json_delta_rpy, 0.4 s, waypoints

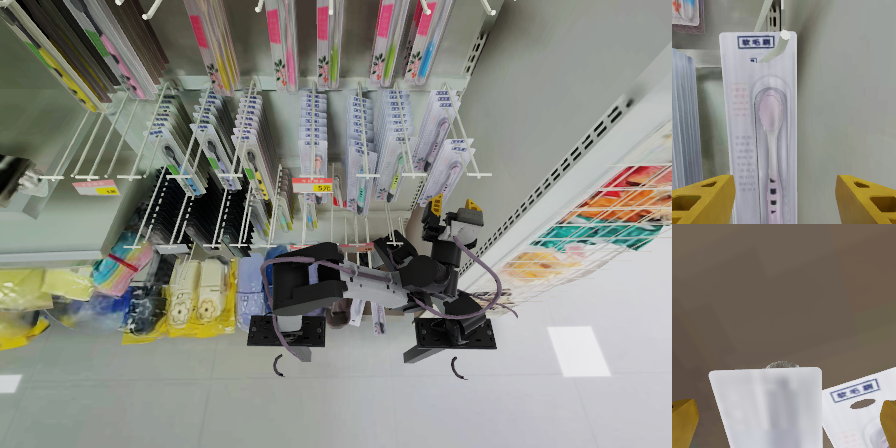R 317 -44 29, 5 4 -100, -36 -93 -5, 93. L 195 -145 854, 94 -22 27, -22 -97 0, 50. Camera -158 92 1382, 49 1 -87, 1 -100 0

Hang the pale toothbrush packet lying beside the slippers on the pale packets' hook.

{"right": {"position": {"x": 0.7, "y": -2.4, "z": -5.5}, "rotation": {"roll": -1.2, "pitch": -1.1, "yaw": 0.0}, "grip": 1.00}, "left": {"position": {"x": -0.7, "y": 1.2, "z": 0.0}, "rotation": {"roll": 0.2, "pitch": 0.0, "yaw": 0.0}}}
